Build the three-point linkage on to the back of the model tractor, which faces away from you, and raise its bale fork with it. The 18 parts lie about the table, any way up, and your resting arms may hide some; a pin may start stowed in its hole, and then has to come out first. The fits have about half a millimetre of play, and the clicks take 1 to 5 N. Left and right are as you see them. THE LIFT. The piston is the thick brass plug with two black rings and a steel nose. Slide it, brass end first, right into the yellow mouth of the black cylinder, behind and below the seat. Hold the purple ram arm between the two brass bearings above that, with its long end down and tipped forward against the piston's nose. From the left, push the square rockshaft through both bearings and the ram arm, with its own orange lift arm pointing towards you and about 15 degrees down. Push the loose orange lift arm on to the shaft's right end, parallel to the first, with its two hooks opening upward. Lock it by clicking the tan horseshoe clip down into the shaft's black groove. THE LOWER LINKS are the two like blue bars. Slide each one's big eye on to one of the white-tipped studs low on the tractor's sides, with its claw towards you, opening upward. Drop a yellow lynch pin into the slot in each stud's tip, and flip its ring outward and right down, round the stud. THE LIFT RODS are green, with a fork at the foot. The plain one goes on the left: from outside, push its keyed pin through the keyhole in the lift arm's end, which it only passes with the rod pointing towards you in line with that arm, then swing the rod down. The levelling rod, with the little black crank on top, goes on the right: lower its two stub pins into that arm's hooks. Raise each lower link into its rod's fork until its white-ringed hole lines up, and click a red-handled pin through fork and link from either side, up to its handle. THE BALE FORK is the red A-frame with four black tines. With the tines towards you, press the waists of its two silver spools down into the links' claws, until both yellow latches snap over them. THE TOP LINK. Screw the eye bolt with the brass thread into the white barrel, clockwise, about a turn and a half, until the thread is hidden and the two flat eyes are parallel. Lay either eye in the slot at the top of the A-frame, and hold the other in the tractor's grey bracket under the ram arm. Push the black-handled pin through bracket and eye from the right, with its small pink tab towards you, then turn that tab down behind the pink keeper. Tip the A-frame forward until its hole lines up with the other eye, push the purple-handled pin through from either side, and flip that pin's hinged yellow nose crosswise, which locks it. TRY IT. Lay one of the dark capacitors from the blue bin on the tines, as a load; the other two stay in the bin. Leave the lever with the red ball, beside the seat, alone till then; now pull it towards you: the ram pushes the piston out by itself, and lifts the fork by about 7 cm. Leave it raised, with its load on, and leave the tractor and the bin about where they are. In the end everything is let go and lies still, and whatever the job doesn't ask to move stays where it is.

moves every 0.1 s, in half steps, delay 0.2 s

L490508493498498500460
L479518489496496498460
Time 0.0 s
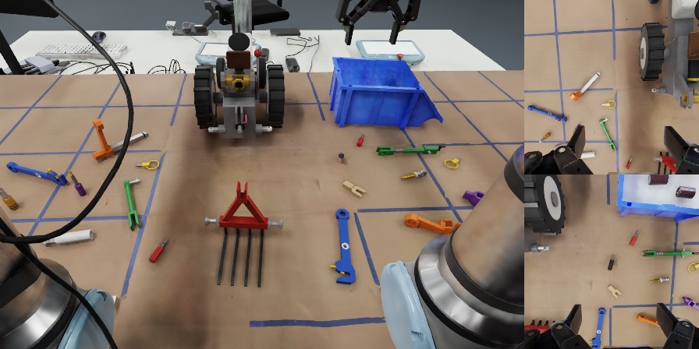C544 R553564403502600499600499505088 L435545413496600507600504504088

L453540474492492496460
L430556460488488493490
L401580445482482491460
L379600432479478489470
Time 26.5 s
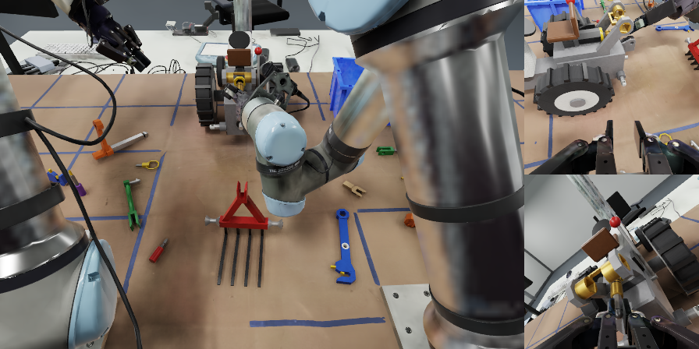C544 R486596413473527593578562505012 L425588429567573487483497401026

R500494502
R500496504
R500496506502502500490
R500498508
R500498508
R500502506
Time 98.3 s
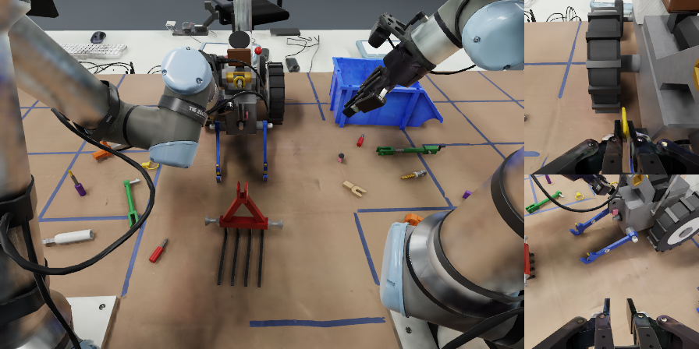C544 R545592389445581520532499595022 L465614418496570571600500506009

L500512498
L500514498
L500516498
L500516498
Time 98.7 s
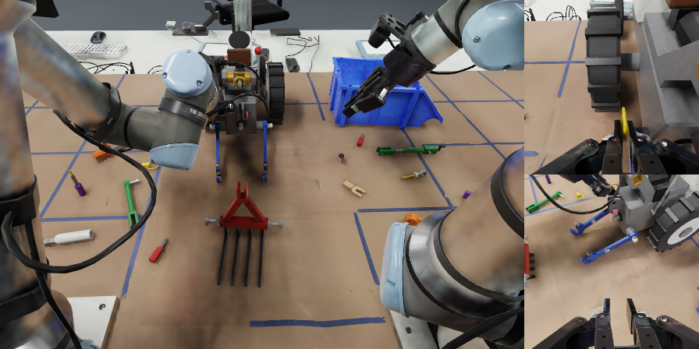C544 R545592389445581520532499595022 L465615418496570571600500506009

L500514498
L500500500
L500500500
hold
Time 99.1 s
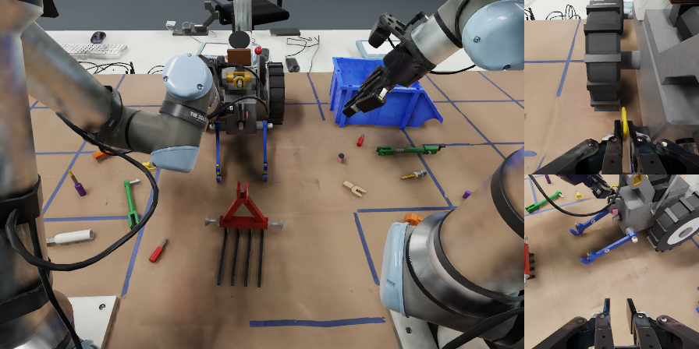C544 R545592389445581520532499595022 L465616418496570571600500506009

L500496500
L500496500
hold
hold
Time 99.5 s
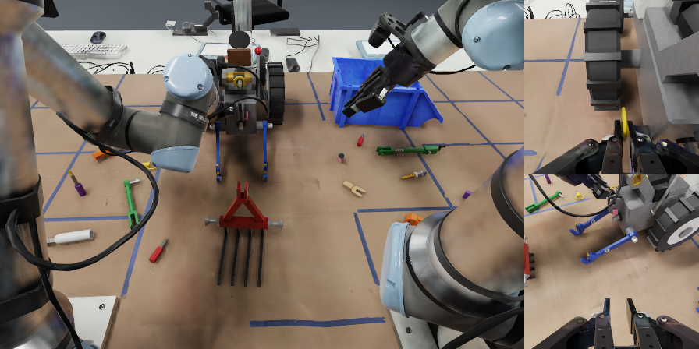C544 R545592389445581520532499595022 L465616418496571571600500506009

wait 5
L500500500500500500514
L500500500500500500509
L500500500500500500509
L500500500500500500509
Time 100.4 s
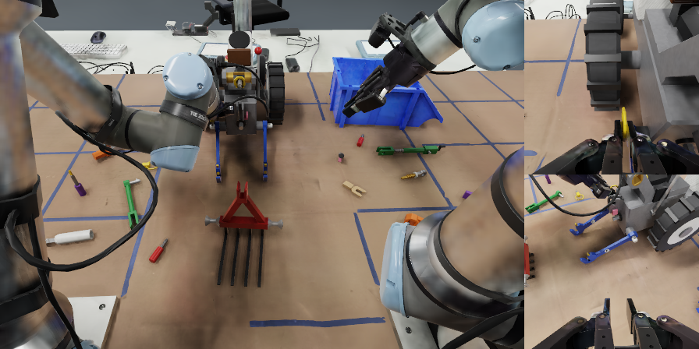C544 R545592389445581520532499595022 L465616418496570571600500506009

hold
hold
hold
hold
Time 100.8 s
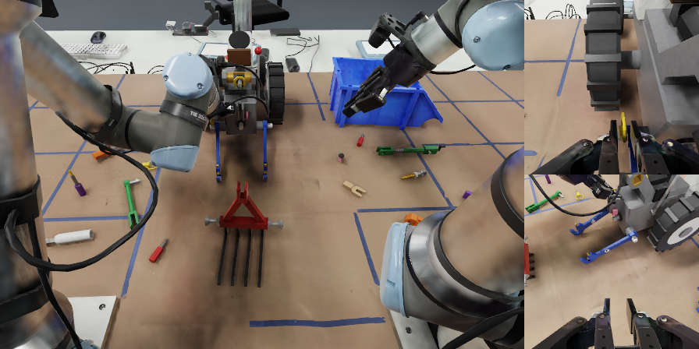C544 R545592389445581520532499595022 L465616418496570571600500506018

L500494500
L500486500
L490484499496506500500
L480484499492512502500
L466490498484520501500
L454498496478526501500
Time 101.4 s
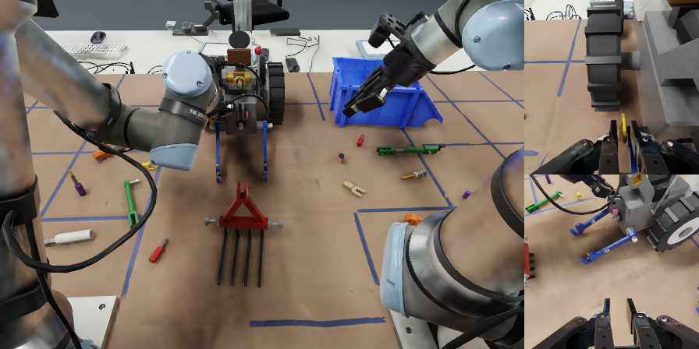C544 R545592389445581520532499595022 L465614418496571571600500505018

L454512492474530501500
L457524488472532501500
L467534482478526501500
L477542477484520501500
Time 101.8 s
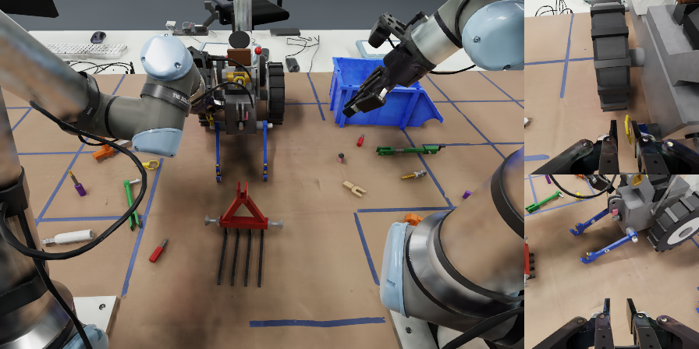C544 R545592389445581520532499595022 L460614418502576565600501496018

L487542475490512499500
L493542476494508500500
L497534482
L499524488
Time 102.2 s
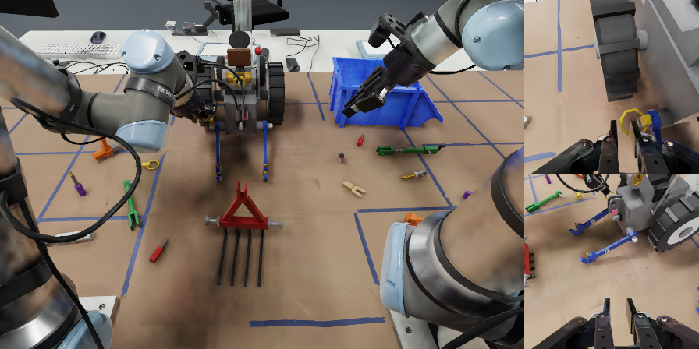C544 R545592389445581520532499595022 L457618416508581558599500486018

L500516492
L500510496
L500506498
L500504498
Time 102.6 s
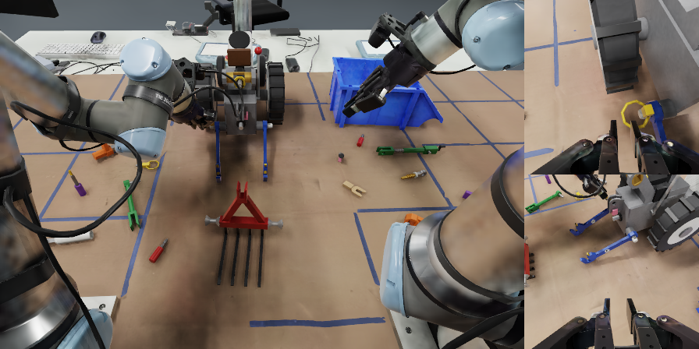C544 R545592389445581520532499595022 L457621414509581557599500485018

hold
hold
hold
L502502500
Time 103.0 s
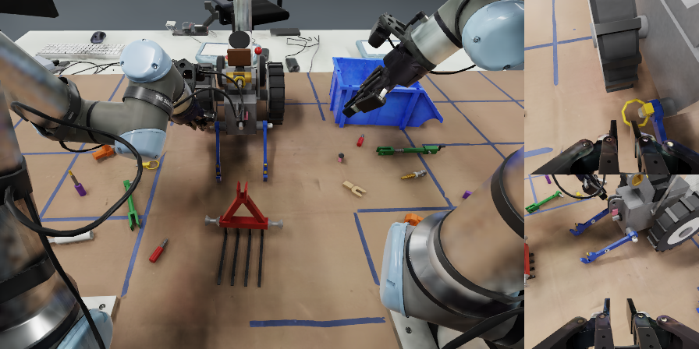C544 R545592389445581520532499595022 L457622414509582557599500485018

L502504500
L504504500
L504504500
L506504500
L504504502
L504504502
L504504502
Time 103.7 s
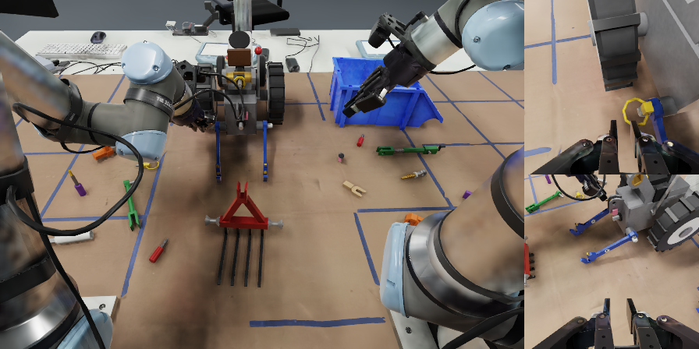C544 R545592389445581520532499595022 L457623414509582557599500485018

L506504502
L506504502
L506504502
L506504502
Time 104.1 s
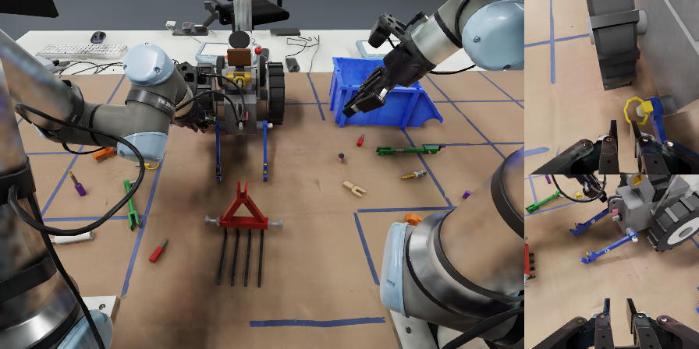C544 R545592389445581520532499595022 L458623414509582557599500485018

L506504502
L506502502
L506502502
L506500502
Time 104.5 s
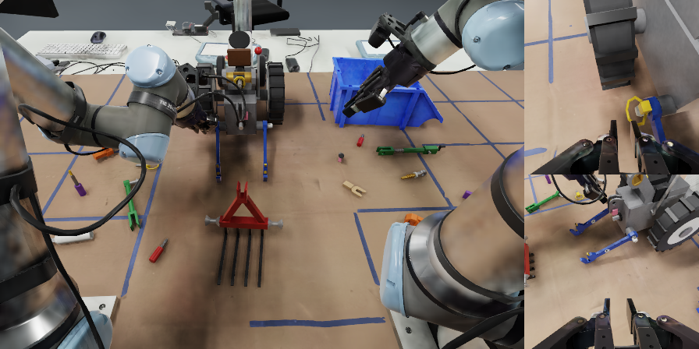C544 R545592389445581520532499595022 L458624414509582557599500485018

L508500502
L508500502
L508500502
L508500502
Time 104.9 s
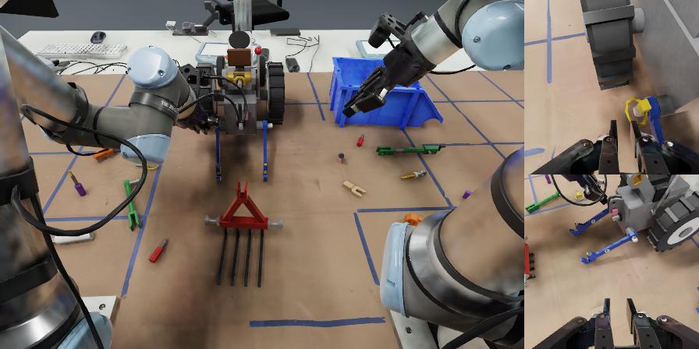C544 R545592389445581520532499595022 L459625414509582557599500485018

L508500502
L508500502
L508498502
L508498502
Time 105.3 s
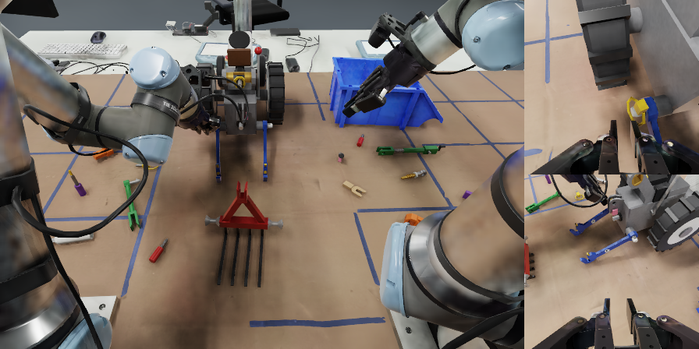C544 R545592389445581520532499595022 L460625414509582557599500485018

L506498502
L504498502
hold
hold
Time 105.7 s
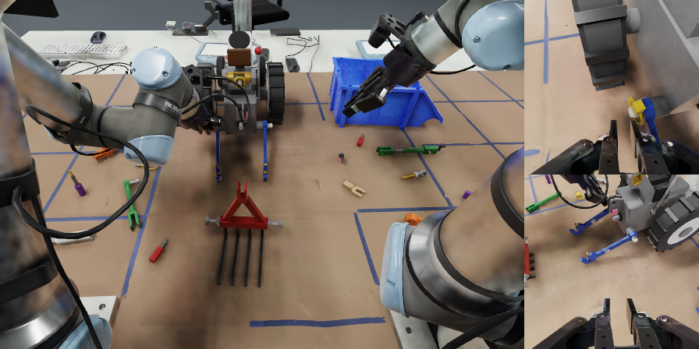C544 R545592389445581520532499595022 L460625414509582557599500485018

hold
L498498500
L492498498
L480486493
L469474486500502502500
L447464473495514510500
L432458464489526517500
L408468453478552531500
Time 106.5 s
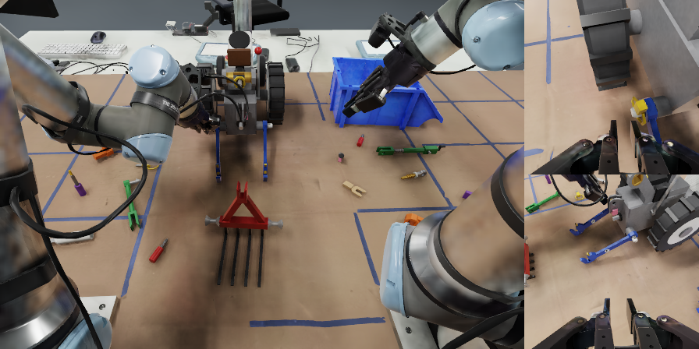C544 R545592389445581520532499595022 L458623413509582557599500484018

L389480446470572544500
L373498441459598552500
L361512437453616556500
L353520438449630553500
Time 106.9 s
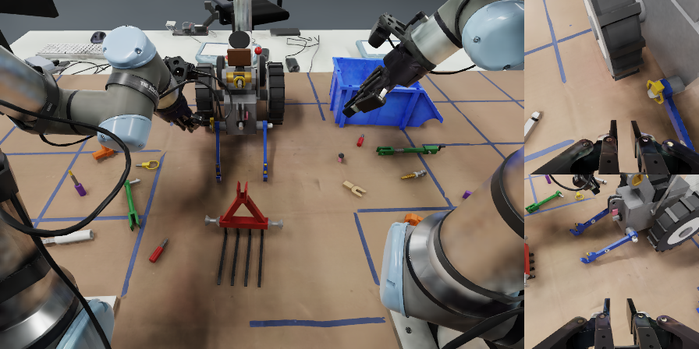C544 R545592389445581520532499595022 L449620409508587549594510466018

L349524436445640547500
L357524441446636537500
L363522443448630531500
L386518452457608522500
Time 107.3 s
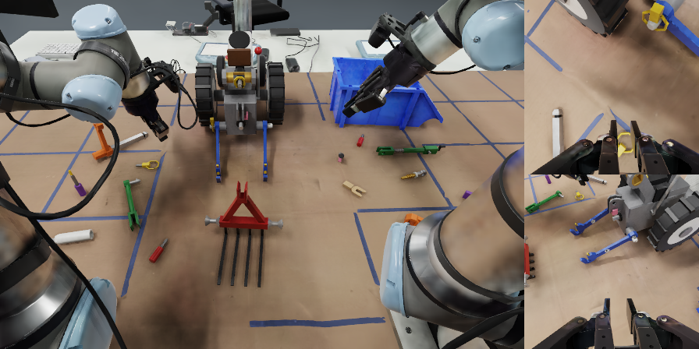C544 R545592389445581520532499595022 L432622402506596526562517423018

L410514461465586514500
L441510473476556507500
L465506484486534503500
L480504491492518502500
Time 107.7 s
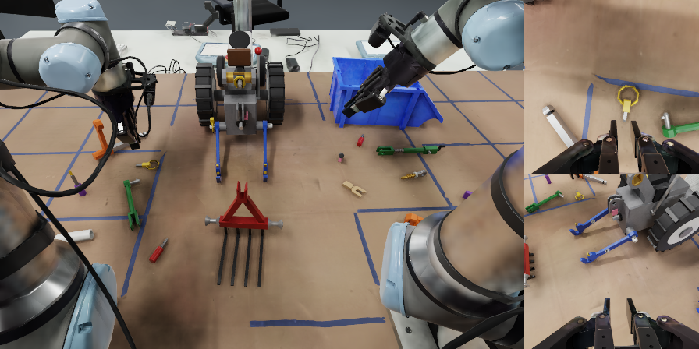C544 R545592389445581520532499595022 L418624396503600505519504402018

L490502495496508500500
L494502498
L496500498
hold
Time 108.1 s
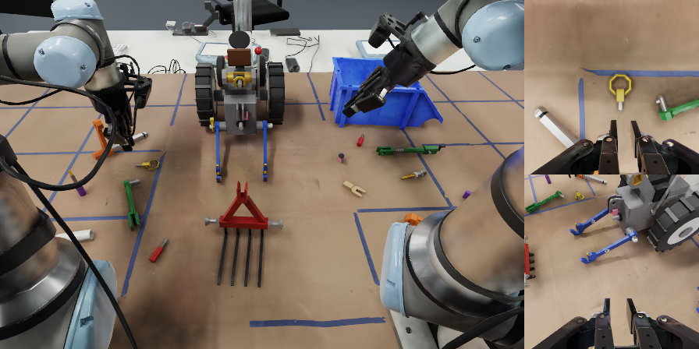C544 R545592389445581520532499595022 L415625395502600500508500400018

hold
hold
hold
hold
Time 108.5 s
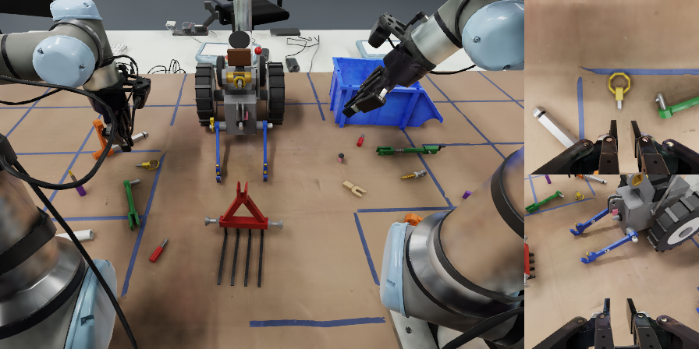C544 R545592389445581520532499595022 L414625395502600500508499400018

hold
L502510502
L502520502
L504542502498500500500
L504562502496498500500
L504570502
L504570500
L504564498
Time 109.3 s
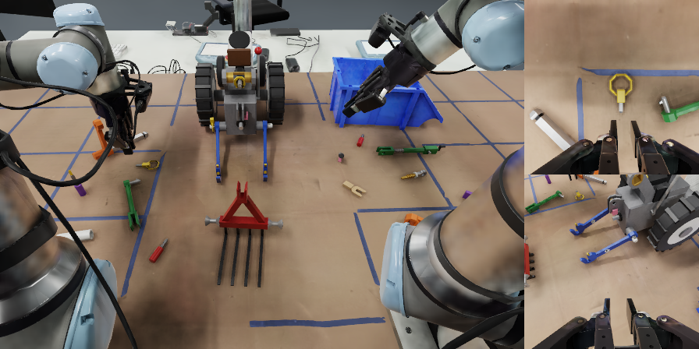C544 R545592389445581520532499595022 L415629395502600499508499400018

L502558498
L502548498
L502540498
L500528498
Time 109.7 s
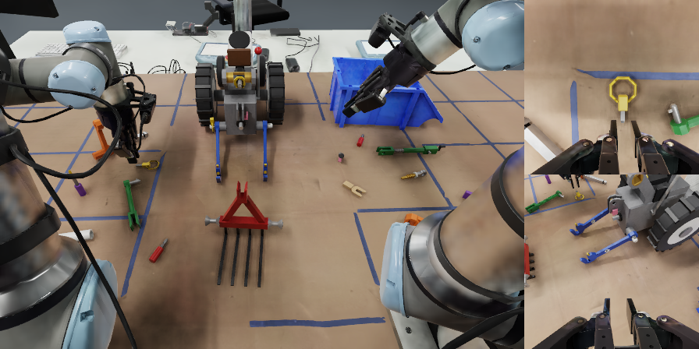C544 R545592389445581520532499595022 L415637395502600499509498400018

L500518498
L500510498498500502482
L500506498498502502482
L500504498498500502482
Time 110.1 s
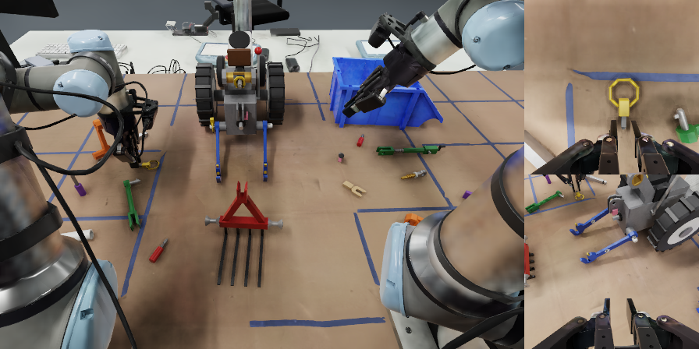C544 R545592389445581520532499595022 L415640395502600499509498400018

hold
L500500500500500500495
L500500500500500500495
L500500500500500500495
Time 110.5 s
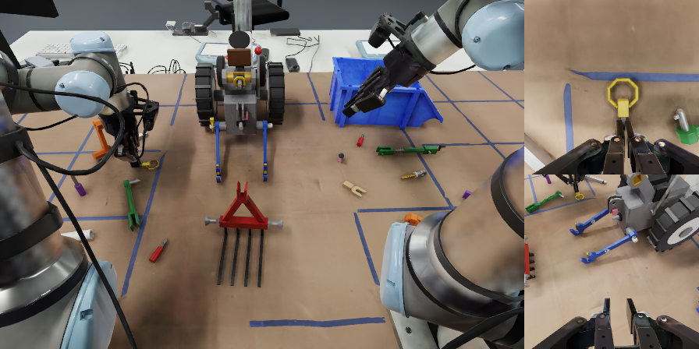C544 R545592389445581520532499595022 L415640395502600498509498400005

hold
R486498497500506502500 L500492500
R472494493498512506500 L500484500
R437488483497528514500 L504462498500500498495
R407480473495542520500 L506440498502500496495
R368472461494560530500 L525412489505496484495
R338464452492572540500 L543392482507494474495
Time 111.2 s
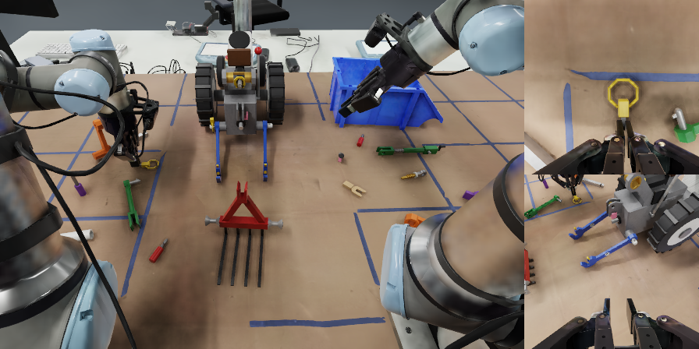C544 R542591388445580522537500593022 L415639395502600497509497400005

R315460442492580548500 L574376466512488457495
R303456438489584556500 L601364453517484443495
R293452433489586562500 L625358440518480429495
R283450431489588567500 L640354435520476421495
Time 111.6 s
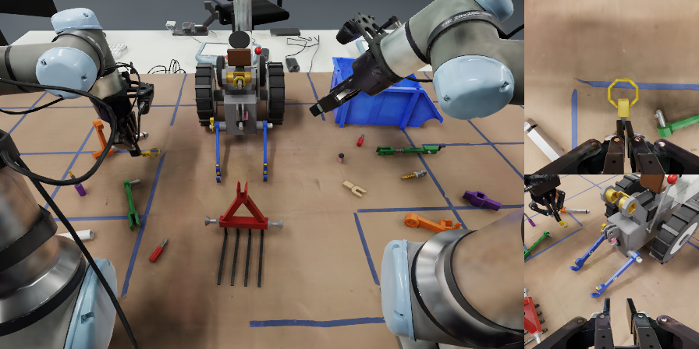C544 R524588384442574535560509579022 L420627393511599500511499401005

R274446426486588577500 L650350432518476415495
R264442422486590583500 L654348430519476411495
R270442422487584587500 L644356433516478415495
R276442424487580587500 L633366437514480421495
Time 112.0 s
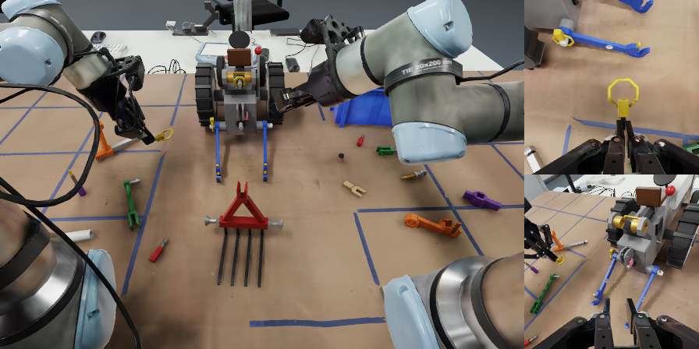C544 R504584378442564550578524558022 L436610385541591510520502402005

R307446432492566580500 L607392449511484436495
R343454442492554568500 L584414460509488448495
R392468454495536550500 L553442475506492466495
R435482471496520532500 L533464484503496480495
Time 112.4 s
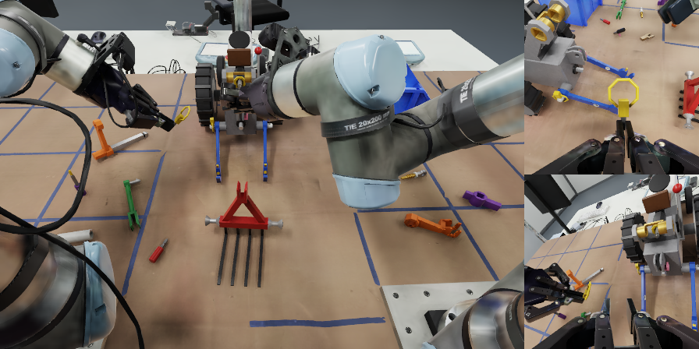C544 R478578370443548567580552530022 L454593377569570520529499404005

R467490484499510516500 L516480493501498488495
R484496493500504508500 L508490496
R492498498 L504494498
hold
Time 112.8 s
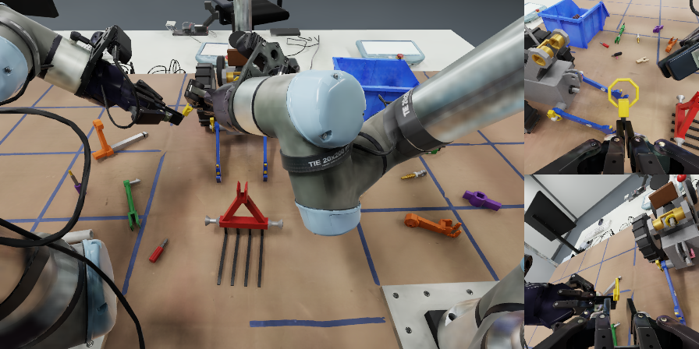C544 R471576367443542571575562523022 L458589375574564522530497405005

hold
hold
hold
hold
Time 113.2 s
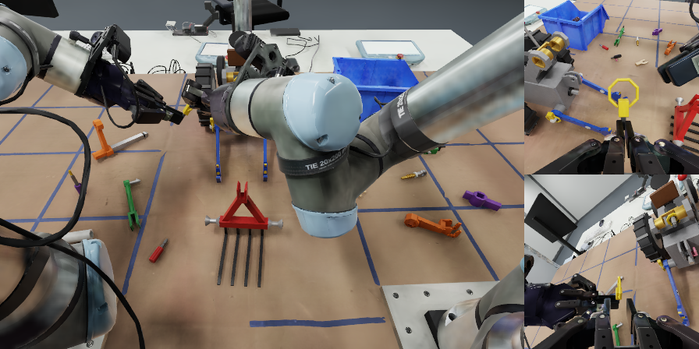C544 R470575367443541571574563523022 L458589375575563522530497405005

hold
R498504508
R495508514
R487516527500502502500
R480524539
R476526543
R474526543
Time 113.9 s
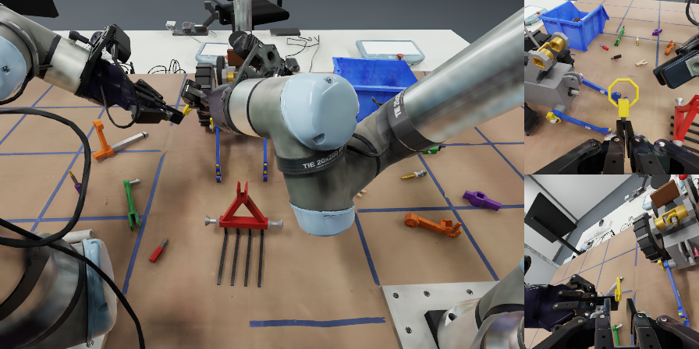C544 R469577369443541572574563523022 L458589375575563522531497405005

R474524541
R474522537
R478518531
R481514525
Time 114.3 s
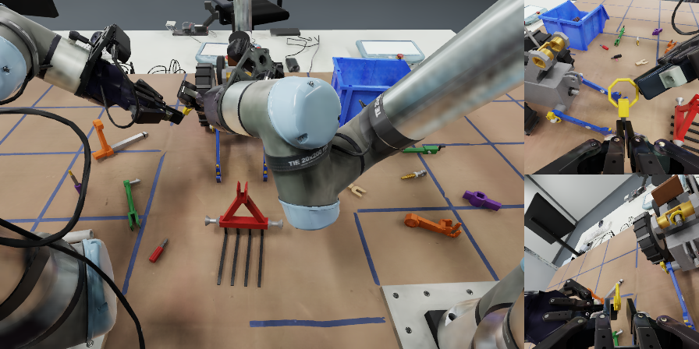C544 R466580374444541572574564522022 L458589375575563522531497405005

R487510517
R491506510
R496502506500500502478
R500500502500500502478
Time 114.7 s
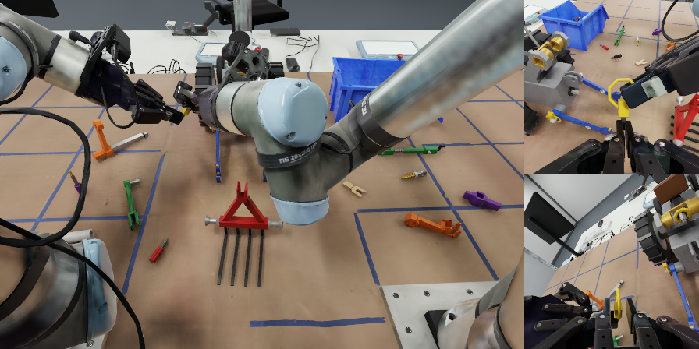C544 R464581376444541572574564522022 L458589375575563522531497405005

R500500502500500502478
hold
R502502500500502500485
R500500500500500500491
